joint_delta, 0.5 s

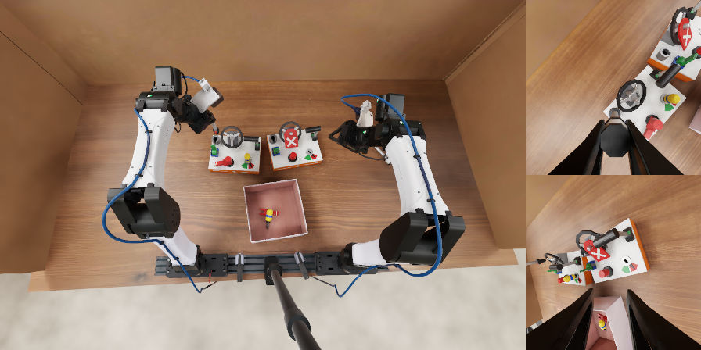R joints -7 94 80 -55 -29 17, 376 -211 203, 36 45 -82, -21 -81 -54, 37. L joints 0 109 102 -59 23 47, 449 192 219, 38 -39 -84, -76 -65 -4, 24. Camera 31 33 899, 31 -1 -95, -2 -100 0

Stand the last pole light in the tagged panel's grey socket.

R436563535512503704501 L510516488502499510476
